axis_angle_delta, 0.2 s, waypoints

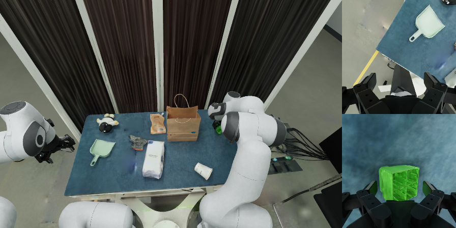R 610 -396 38, 0 1 -100, -38 93 1, 85. L 254 466 344, 0 0 -100, 60 -80 0, 85. Camera -116 -2 1090, 63 -3 -78, -3 -100 2

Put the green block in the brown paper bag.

right position: 0.1 0.0 -1.0; rotation: -0.98 0.10 0.18 0.2; gripper: 8.5
left position: 0.0 0.0 0.0; rotation: 0.77 -0.09 0.64 0.1
